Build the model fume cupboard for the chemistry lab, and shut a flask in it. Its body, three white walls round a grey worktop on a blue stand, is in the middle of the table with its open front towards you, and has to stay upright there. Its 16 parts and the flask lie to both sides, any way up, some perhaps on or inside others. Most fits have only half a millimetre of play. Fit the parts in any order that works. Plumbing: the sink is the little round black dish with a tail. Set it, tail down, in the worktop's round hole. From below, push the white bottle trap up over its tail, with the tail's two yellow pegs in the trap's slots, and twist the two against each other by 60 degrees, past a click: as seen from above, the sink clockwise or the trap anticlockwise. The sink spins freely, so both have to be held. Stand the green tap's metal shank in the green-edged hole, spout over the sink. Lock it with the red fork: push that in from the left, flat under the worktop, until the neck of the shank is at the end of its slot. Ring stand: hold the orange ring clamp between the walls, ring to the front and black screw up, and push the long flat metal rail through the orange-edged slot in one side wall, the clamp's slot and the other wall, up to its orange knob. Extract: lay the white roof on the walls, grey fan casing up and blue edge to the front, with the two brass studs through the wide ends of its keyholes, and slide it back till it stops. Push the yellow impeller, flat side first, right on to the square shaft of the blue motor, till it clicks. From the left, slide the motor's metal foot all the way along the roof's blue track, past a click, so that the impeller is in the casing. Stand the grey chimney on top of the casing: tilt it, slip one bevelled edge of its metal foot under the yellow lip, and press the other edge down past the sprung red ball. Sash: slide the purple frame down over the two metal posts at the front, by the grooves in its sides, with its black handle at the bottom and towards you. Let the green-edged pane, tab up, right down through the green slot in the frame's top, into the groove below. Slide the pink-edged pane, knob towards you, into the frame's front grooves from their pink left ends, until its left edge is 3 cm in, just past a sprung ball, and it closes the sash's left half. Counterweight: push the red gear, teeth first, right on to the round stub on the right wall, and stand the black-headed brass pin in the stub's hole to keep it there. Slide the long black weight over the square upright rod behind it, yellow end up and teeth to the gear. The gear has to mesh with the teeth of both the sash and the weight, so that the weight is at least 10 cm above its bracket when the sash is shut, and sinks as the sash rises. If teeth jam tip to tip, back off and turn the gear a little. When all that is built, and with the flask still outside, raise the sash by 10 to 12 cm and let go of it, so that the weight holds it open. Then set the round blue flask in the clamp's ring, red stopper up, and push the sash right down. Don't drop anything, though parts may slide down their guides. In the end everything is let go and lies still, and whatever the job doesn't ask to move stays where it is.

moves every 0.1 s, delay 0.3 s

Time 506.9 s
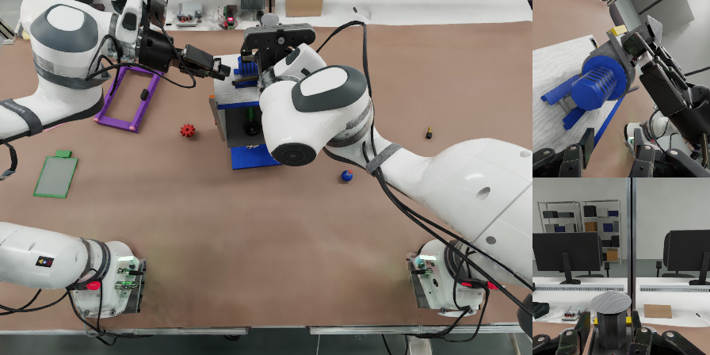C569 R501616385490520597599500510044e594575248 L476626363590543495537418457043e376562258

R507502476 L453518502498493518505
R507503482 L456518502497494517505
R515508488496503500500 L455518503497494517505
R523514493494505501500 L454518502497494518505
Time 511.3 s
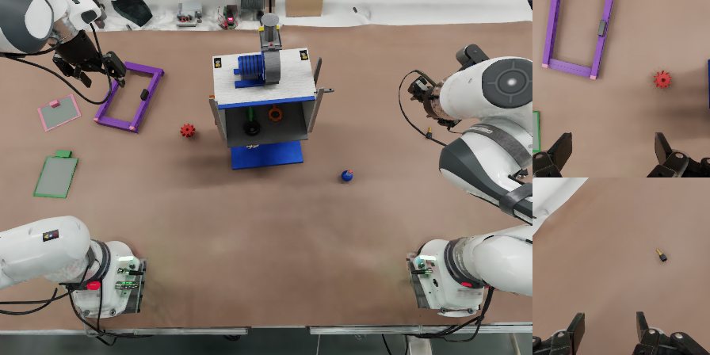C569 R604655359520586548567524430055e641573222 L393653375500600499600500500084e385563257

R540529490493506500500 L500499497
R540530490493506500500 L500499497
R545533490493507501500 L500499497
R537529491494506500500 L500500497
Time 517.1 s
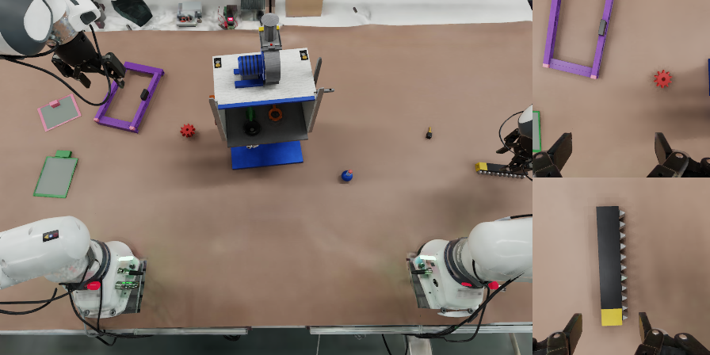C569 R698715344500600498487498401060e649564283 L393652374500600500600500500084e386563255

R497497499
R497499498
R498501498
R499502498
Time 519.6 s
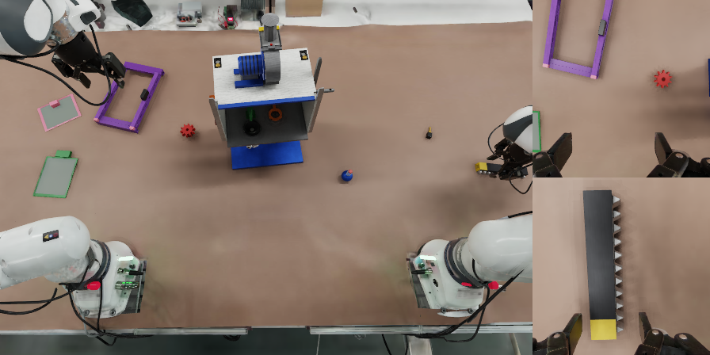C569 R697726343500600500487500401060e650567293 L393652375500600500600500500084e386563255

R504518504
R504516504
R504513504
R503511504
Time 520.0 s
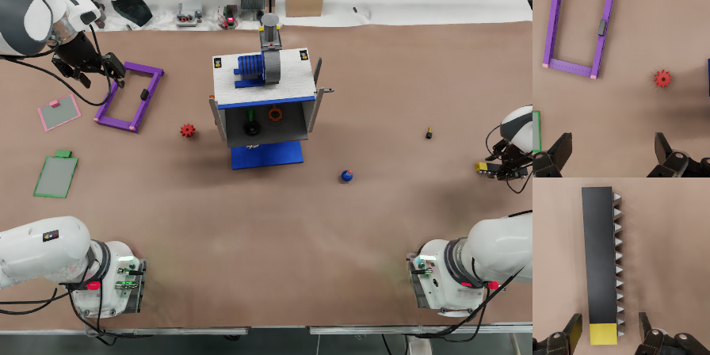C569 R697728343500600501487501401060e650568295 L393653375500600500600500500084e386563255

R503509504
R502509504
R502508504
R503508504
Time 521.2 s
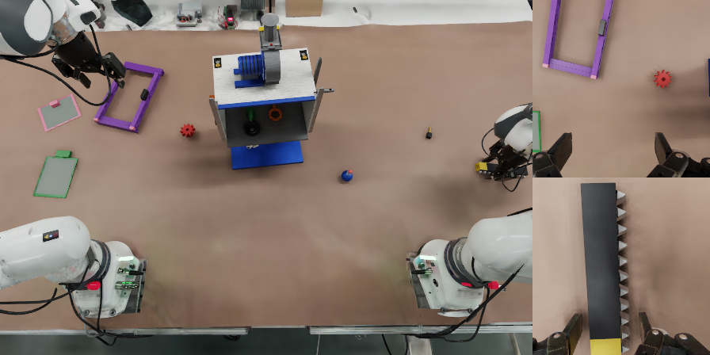C569 R698732344500600499487499401060e651571301 L393653375500600500600500500084e386563255

R498496500
R498496500
R498496500
R498496500
R498497500
R498498499
R498498498501499501500
R498499497
R498499497
R498500498
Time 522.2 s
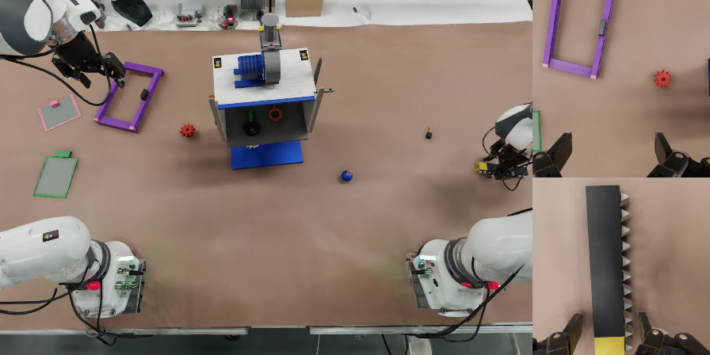C569 R698731344500600500487500401060e651571301 L393653375500600500600500500084e386563255

R498500500
R498500501
R498500501
R499501501
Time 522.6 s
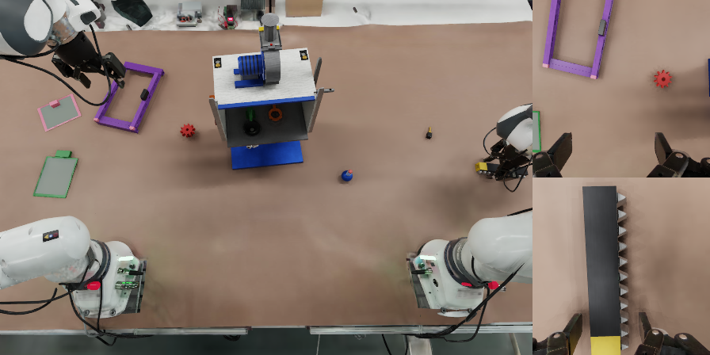C569 R698731343500600500488500401060e651570300 L393653375500600500600500500084e386563255

hold
R500500500500500500460
R501500500500500500460
R501500500500500500460
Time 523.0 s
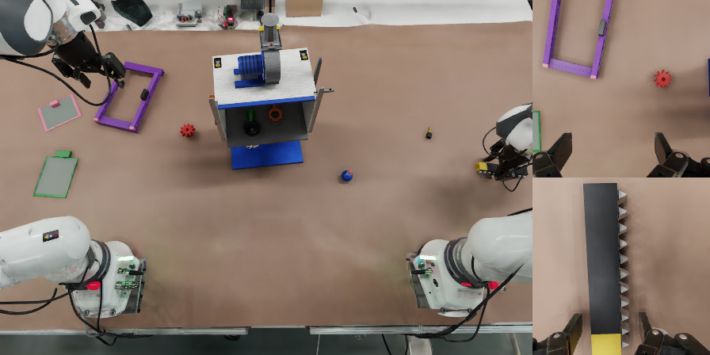C569 R698731344499600500488500401060e651570300 L393653375500600500600500500084e386563255

R501500500500500500460
R500500500500500500461
R500500500500500500461
R500500500500500500461
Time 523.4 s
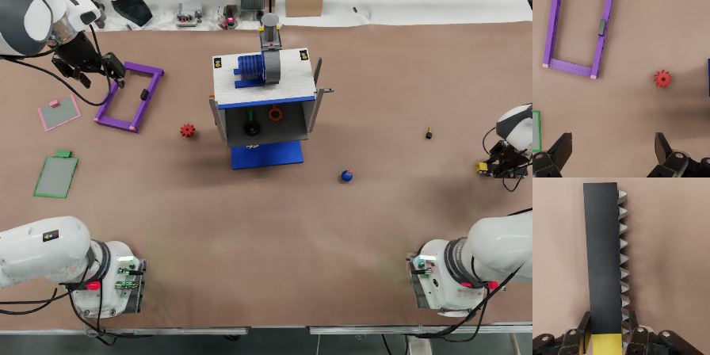C569 R698731344499600500488500401039e651570300 L393653375500600500600500500084e386563255

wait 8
R499488501
R498477501500500501490
R485463504500500505490
R473453508500500508490
R457444513501500512490
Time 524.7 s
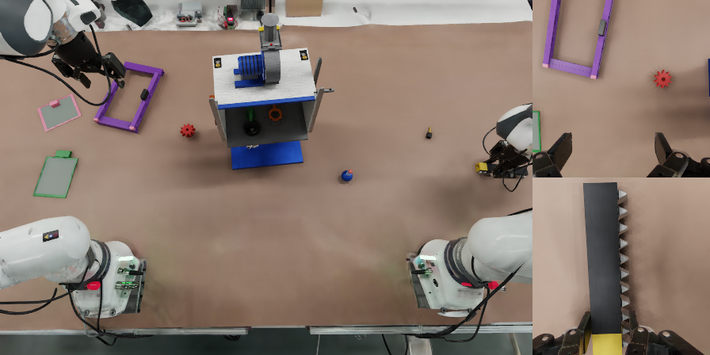C569 R697730344499600500488500401039e651569297 L393653375500600500600500500084e386563255

R448440515501499514490
R444439515501499515490
R444440514500499515490
R445442514499499515490
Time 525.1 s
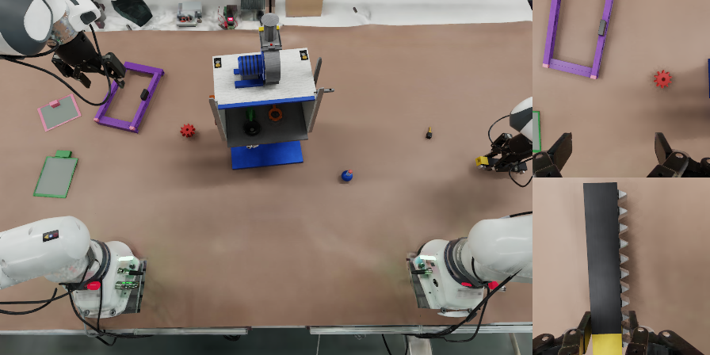C569 R690720346489599500489499401039e649565288 L393652375500600500600500500084e386563255

R445443516499499515490
R445444519499500516490
R445444521499500516490
R445444521498500516490
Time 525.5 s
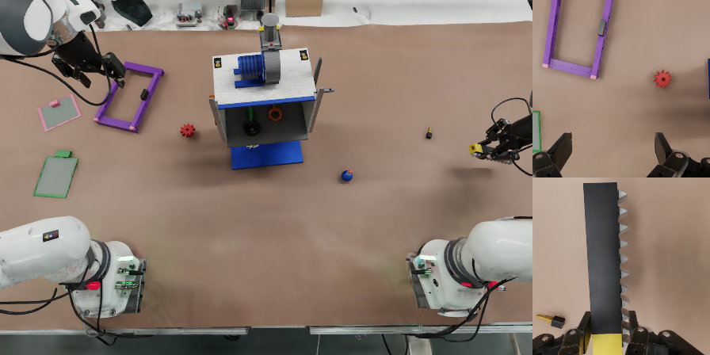C569 R672703350472596500493498400039e645562272 L393652375500600500600500500084e386563255

R445444521498500515490
R445444521498501515490
R445444520498501515490
R445444520497501516490
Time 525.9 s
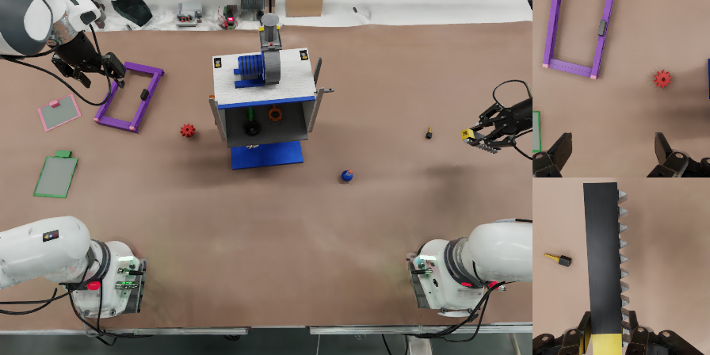C569 R655687354455589500496498400039e644561263 L393652375500600500600500500084e386563255

R446444519497500516490
R446444519496500516490
R446445520496500515490
R446445520496500515490
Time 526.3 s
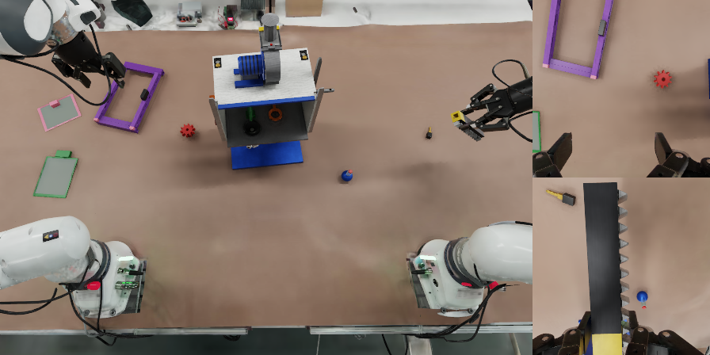C569 R637671359440580500498498400039e643561259 L393652375500600500600500500084e386563255

R445445520496500515490
R445445519496500515490
R446445519495500515490
R446446518495499515490
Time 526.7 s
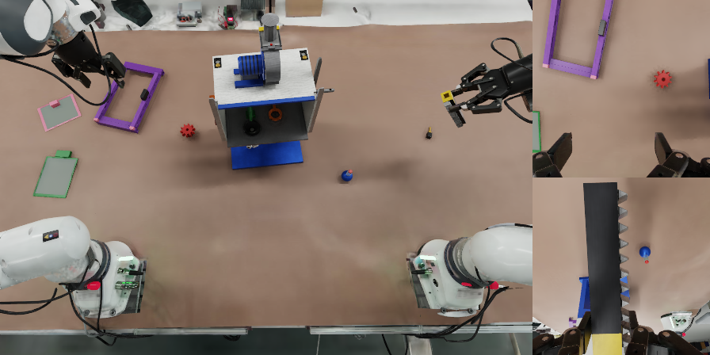C569 R618653365425566499501499400039e644561259 L393652375500600500600500500084e386563255

R446446519495499515490
R446447520495499515490
R445449521494499515490
R445450522494498515490
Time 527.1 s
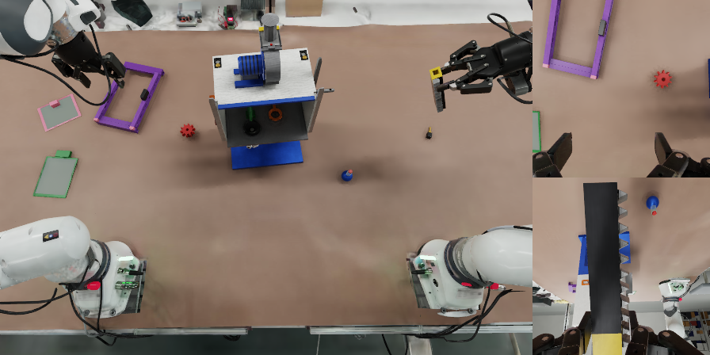C569 R601636369414551497504501400039e644561259 L393652375500600500600500500084e386563255

R445452523493498515490
R445456524493498514490
R444459524493497513490
R442464523493497512490
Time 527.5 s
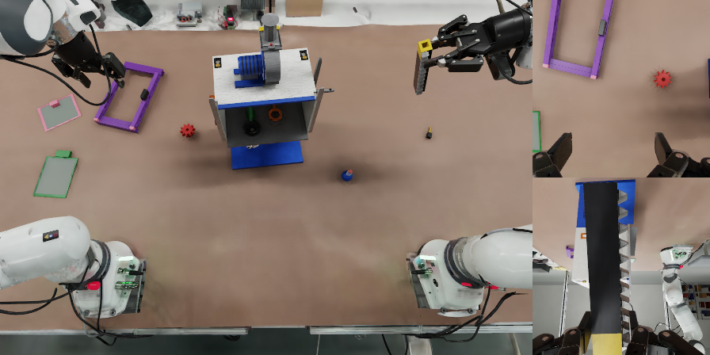C569 R585619372406535496505503400039e644561261 L393652375500600500600500500084e386563255

R440467521493497511490
R443473519493497509490
R447479517493497507490
R455485518493498505490
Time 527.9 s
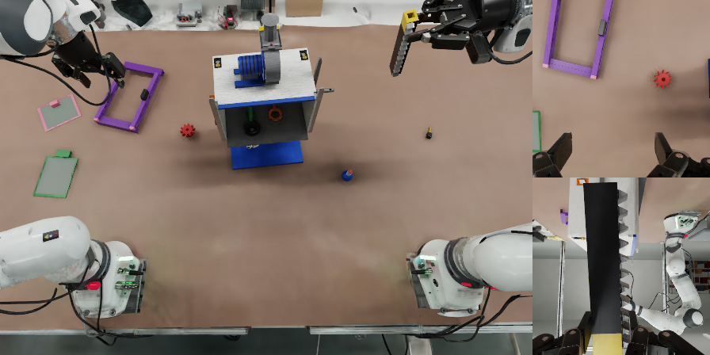C569 R570606375402521494507503400039e642561263 L393652375500600500600500500084e386563255

R456487518494499504490
R455488517494500504490
R459491517494500503490
R457491515494499503490
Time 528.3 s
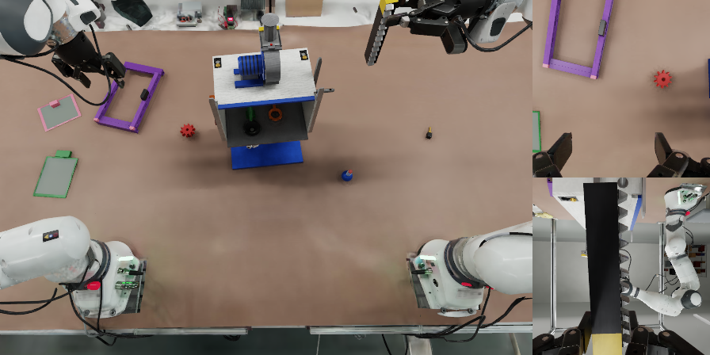C569 R555597376401510490510504401039e640561267 L393652375500600500600500500084e386563255

R459492515494499502490
R462494516494499502490
R465499516494500501490
R468503516494500501490
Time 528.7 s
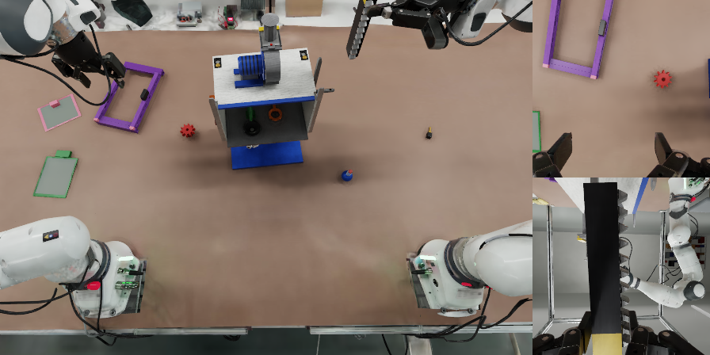C569 R545592376401505489511504401039e638561269 L393652375500600500600500500084e386563255

R473506516494500501490
R477510516494500500490
R480513516495500500490
R483513516496500500490
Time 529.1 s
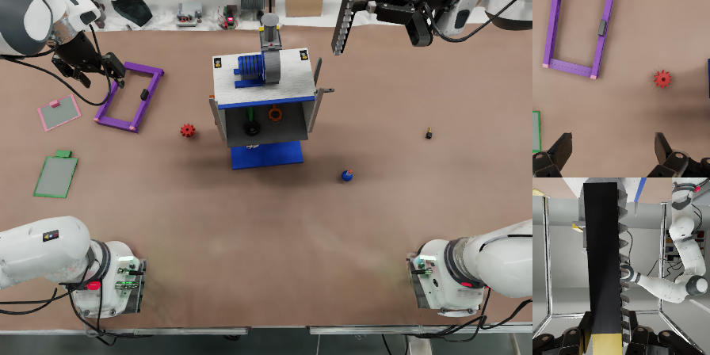C569 R537590376401502488512504401039e637561271 L393652375500600500600500500084e386563255

R485514515496500499490
R487515515496500499490
R488516514496500499490
R489517514496500499490
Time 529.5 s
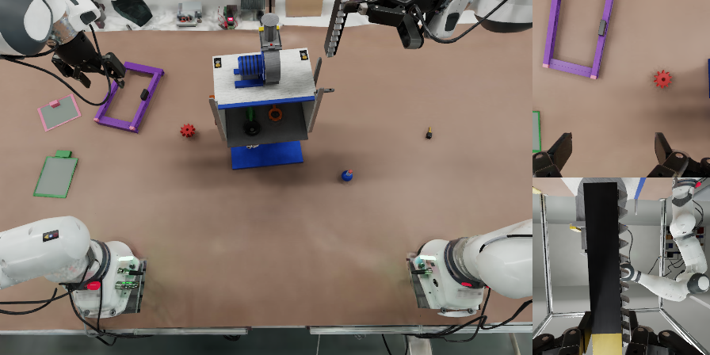C569 R535591376401500488512503401039e636561273 L393652375500600500600500500084e386563255

R489515513497500499490
R489513512497500499490
R490510511496500499490
R490508510496500499490
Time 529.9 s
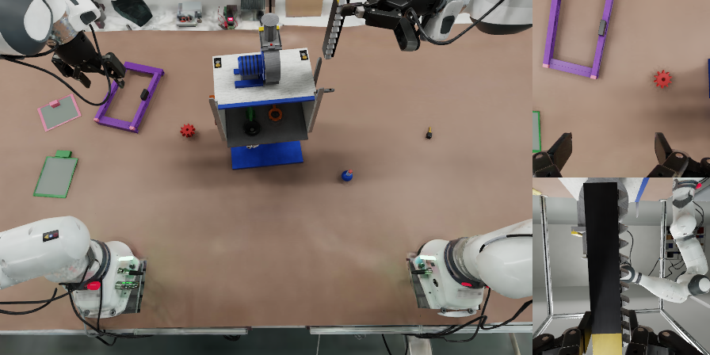C569 R534594377401501488512503401039e635562274 L393652375500600500600500500084e386563255

R490508510496500499490
R490508510496500499490
R491507510496500499490
R493505509497500499490
R496501507
